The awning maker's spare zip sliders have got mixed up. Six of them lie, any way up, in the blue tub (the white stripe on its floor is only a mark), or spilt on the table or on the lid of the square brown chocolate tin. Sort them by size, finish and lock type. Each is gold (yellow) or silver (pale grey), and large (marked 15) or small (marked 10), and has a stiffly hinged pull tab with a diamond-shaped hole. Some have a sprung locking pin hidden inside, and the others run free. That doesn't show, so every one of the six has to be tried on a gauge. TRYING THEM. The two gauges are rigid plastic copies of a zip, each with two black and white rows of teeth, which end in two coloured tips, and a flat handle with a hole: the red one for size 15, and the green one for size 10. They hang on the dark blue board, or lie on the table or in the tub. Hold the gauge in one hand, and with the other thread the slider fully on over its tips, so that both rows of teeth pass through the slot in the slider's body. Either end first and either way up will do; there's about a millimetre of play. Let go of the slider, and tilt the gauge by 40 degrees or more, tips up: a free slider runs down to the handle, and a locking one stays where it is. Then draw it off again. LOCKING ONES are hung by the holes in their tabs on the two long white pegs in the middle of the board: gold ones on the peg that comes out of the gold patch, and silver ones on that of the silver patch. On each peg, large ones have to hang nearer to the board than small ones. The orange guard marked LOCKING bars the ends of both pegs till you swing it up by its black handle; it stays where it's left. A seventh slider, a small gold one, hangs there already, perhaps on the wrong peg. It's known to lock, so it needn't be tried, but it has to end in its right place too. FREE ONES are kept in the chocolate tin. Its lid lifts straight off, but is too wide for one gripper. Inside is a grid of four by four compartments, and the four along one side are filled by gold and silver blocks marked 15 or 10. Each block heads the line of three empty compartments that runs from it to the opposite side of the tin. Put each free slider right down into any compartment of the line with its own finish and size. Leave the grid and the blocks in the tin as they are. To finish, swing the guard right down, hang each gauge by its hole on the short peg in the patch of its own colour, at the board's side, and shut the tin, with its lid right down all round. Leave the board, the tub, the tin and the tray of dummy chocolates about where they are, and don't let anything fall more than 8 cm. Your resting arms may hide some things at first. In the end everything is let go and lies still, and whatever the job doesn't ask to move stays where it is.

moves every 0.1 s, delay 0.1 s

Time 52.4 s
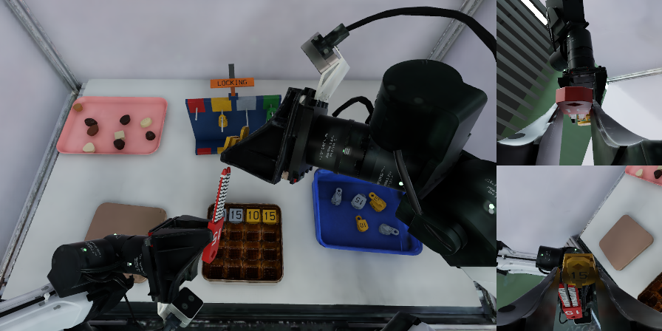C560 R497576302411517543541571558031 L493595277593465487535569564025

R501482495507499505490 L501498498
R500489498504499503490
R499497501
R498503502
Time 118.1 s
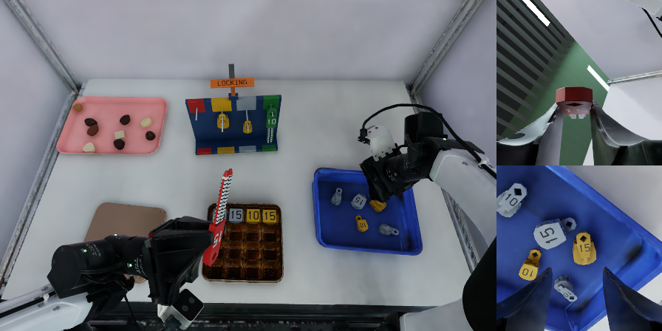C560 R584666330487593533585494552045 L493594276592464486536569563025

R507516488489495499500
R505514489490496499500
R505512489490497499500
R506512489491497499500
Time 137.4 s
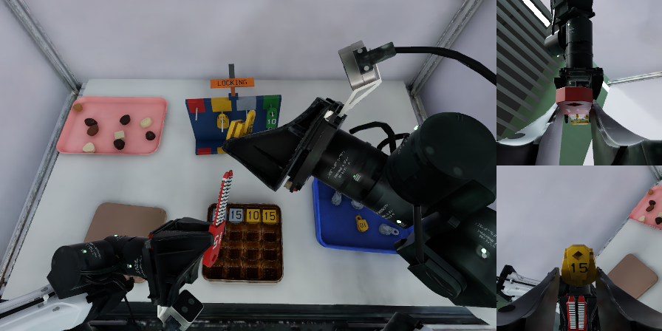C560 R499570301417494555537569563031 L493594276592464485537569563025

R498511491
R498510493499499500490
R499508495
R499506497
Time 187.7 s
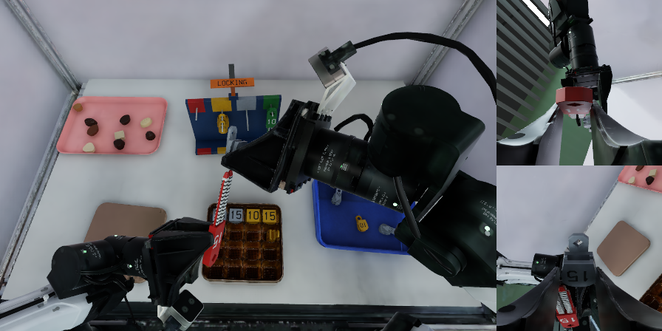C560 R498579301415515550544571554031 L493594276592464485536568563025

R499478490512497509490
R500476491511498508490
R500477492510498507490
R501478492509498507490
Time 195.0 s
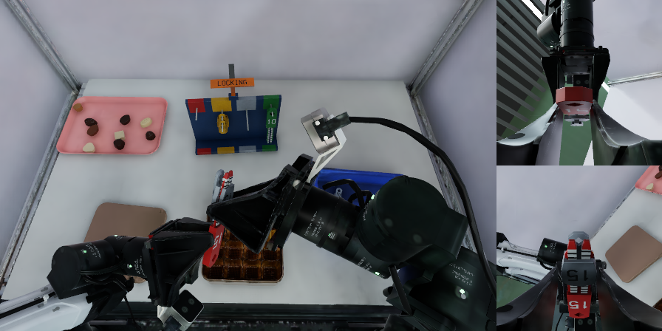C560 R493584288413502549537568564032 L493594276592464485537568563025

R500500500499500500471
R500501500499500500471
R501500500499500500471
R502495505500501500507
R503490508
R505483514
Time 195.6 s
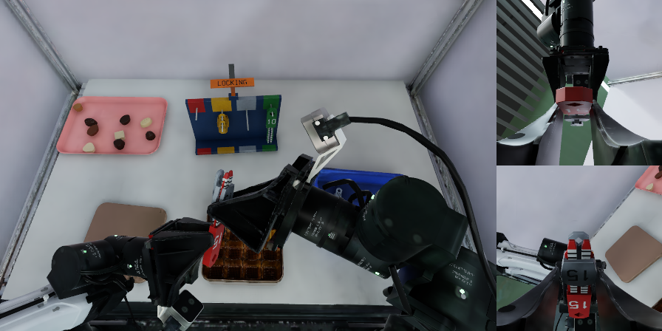C560 R493584288413502549537568564031 L493594276592464485536569563025

R508475520
R510469522
R510468521 L500500497
R508473515 L500499497
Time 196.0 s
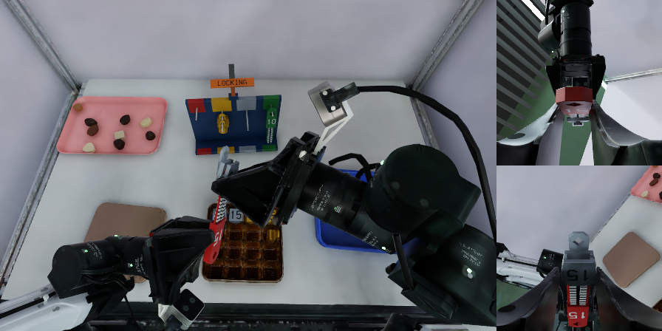C560 R495579295414502550538568563031 L493594277593464487536570562025

R506478511 L500499497
R503484505500497500500 L500499497
R502487502500496500500
R501488500500497500500
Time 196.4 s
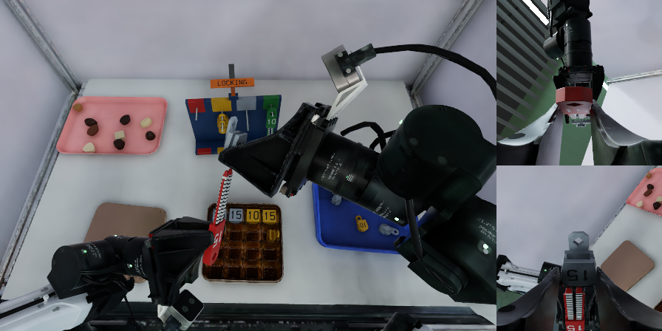C560 R497573300415502552539568562031 L493594276592464486536569563025

R502486501501497501500
R502486502501499500490
R503487503502500499490
R503494508504504496490
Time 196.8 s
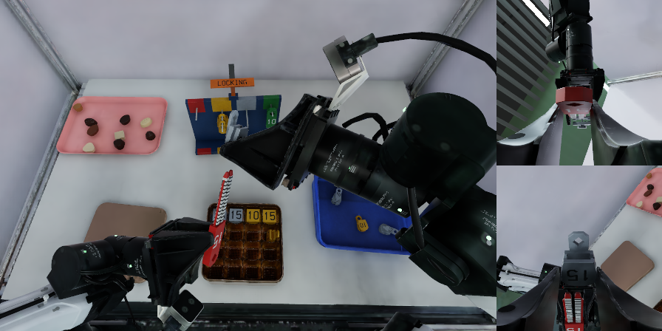C560 R498572302414503552539568562031 L493594276592464485536569563025

R505501513505508494490
R506515520506512491490
R506526526507515490490
R505528524506514490490
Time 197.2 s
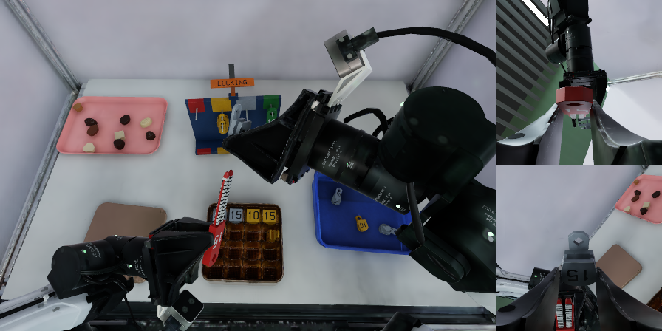C560 R499573305418504557547563562031 L493594276592464485536569563025

R503536524506514490490
R502533523508514491490
R502533524509515492490
R502534525510515492490
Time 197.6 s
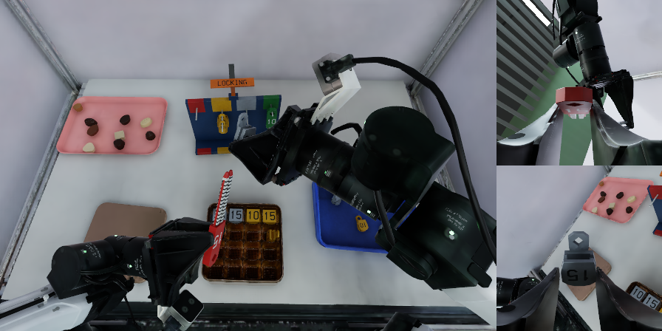C560 R500586311427512567561555557031 L493594276592464485536569563025

R502532525511515493490
R502531526511515494490
R501519520509511497490
R501518520509511497490
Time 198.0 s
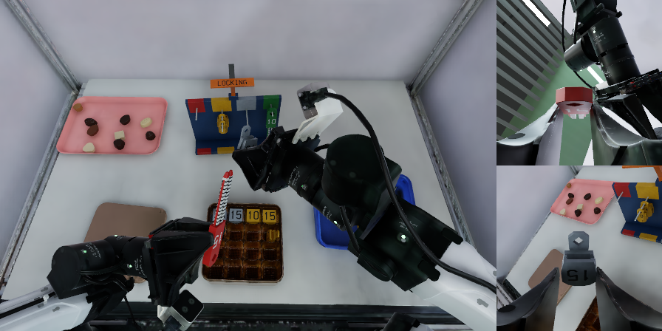C560 R501601317438516576574544551031 L493594276592464485536569563025

R501517520510511497490
R500526522510513496490
R499521517508510496490
R500522518508510496490
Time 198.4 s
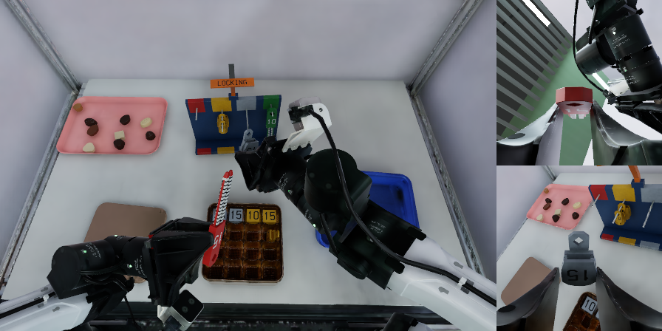C560 R502610323446515583581536546031 L493594276592464485536569563025

R501519519509511497490
R501525521510512496490
R499520516508510497490
R500521516508510497490
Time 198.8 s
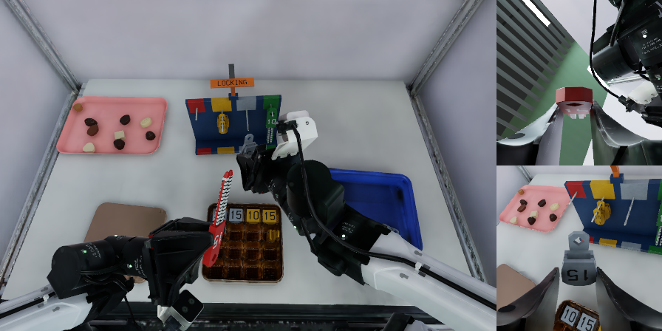C560 R502621328455515588588528539031 L493594276592464485536569563025

R501518518509511497490
R501524521510512497490
R500520516508510497490
R501522515508510497490
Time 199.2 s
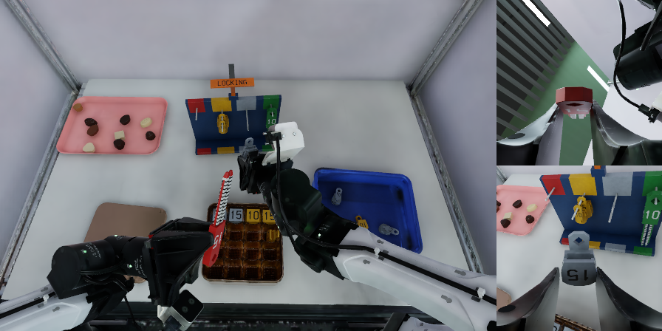C560 R502631333465514593593519532031 L493594276592464485536569563025

R501517517510511497490
R500522521511513496490
R501520515508510497490
R501519517508511496490
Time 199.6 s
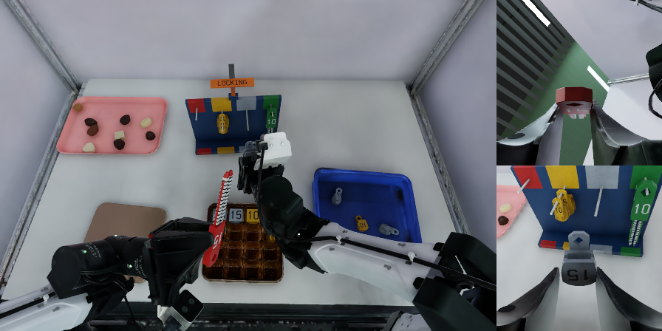C560 R503642339475511596596511524031 L493594276592464485536569563025

R501511519510512497490
R500512522511513497490
R498508518509511498490
R496493519509508501490
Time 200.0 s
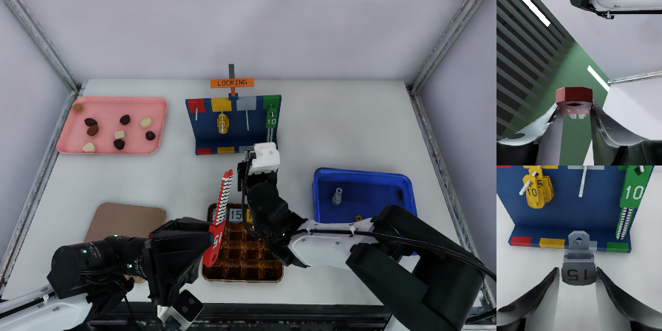C560 R504653344485510598599500515031 L493594276592464485537568563025

R495481520509506503490
R494479522508504504490
R496487521505503503490
R499494518503503502490
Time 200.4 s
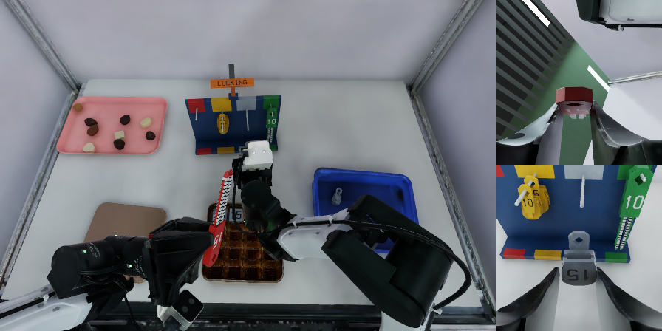C560 R502652348489504599599499511031 L493594276592464485536569563025

R500495518503503502490
R498495516503502501490
R497494515503502501490
R497493515503502502490
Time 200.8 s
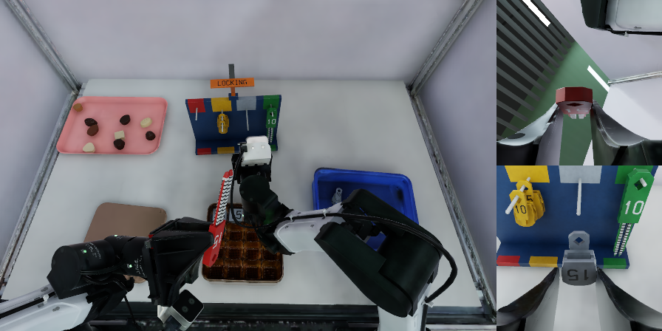C560 R503653351492503600600498509031 L493594276592464485536569563025

R498492514503501502490
R499492511503501502490
R499493508502501502490
R497492507502500503490
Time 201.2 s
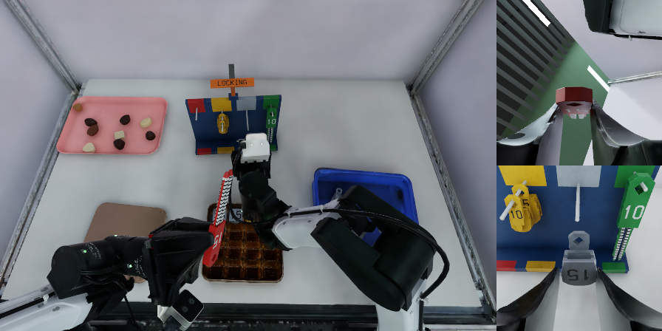C560 R503654354493503600600497507031 L493594276592464485536569563025

R497492506502500503490
R497493506502500503490
R497494505502500502490
R498497504
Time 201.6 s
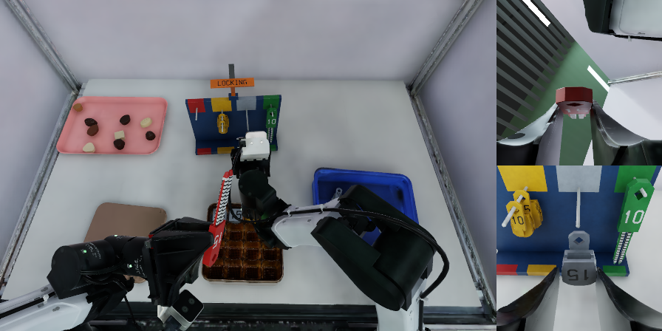C560 R502652355493502600600498507031 L493594276592464485536569563025

R499499502
hold
hold
hold
